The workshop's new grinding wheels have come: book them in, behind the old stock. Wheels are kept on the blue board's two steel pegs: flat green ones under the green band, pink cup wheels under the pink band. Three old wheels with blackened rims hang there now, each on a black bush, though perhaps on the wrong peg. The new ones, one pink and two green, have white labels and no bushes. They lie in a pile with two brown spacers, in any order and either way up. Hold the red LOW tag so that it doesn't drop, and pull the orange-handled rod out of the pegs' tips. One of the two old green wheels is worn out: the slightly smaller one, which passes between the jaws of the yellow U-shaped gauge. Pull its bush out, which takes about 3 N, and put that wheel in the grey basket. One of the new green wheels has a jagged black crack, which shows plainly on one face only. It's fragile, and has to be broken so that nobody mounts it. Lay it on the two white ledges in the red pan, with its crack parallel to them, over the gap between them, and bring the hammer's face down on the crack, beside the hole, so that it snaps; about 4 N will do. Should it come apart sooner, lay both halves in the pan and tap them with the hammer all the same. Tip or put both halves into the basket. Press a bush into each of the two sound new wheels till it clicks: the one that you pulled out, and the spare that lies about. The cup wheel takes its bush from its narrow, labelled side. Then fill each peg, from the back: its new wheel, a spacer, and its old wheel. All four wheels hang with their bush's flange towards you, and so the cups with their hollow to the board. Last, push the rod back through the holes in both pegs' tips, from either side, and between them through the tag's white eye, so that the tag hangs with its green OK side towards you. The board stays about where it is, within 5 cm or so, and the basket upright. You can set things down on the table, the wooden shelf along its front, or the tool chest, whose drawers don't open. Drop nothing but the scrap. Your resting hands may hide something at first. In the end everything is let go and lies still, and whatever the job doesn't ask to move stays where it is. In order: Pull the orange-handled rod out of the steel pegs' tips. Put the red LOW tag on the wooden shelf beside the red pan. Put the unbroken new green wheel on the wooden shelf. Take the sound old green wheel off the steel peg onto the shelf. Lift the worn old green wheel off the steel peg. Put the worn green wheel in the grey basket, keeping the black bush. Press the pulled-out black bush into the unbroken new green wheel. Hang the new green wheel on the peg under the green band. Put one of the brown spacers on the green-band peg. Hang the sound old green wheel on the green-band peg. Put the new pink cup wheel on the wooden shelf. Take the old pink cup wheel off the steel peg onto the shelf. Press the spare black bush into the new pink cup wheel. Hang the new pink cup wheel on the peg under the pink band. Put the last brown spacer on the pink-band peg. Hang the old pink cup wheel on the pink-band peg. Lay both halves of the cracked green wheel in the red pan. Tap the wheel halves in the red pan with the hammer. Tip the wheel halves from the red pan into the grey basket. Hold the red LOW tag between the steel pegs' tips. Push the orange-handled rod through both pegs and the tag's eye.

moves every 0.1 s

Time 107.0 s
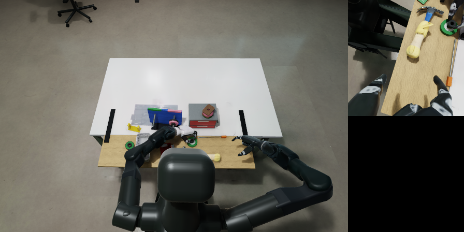C558 R585771364453587485474503596079e635702297 L528807394529591469575499566029e447762347

L501503502
hold
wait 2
L500502500
L500504500
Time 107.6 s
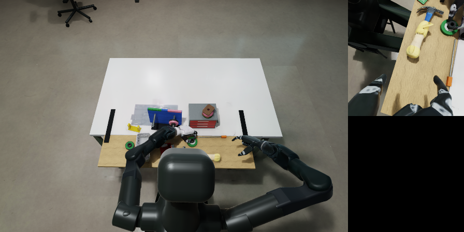C558 R585771364453587485474503596079e635702297 L529808394529591469575499566029e448762347

L500507500
L500509499
L500506499
L499506499
